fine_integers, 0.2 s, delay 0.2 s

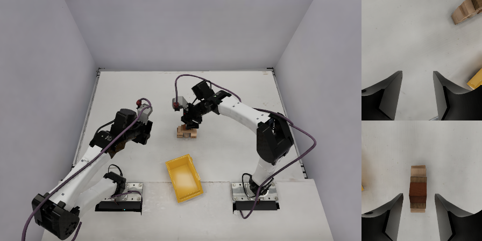R 293 -6 131, 0 66 -75, 100 -2 -1, 50. L 223 196 167, 62 -32 -71, -46 -89 0, 49. Camera -169 29 963, 50 0 -87, 0 -100 0
29331,-556,13126,-18232,-17836,-6736,4959,22342,19583,16703,26706,-6485,10977,4950

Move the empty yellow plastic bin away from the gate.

25027,-1265,16099,-20947,-15840,-6854,4498,22341,19584,16701,26706,-6485,10976,5016
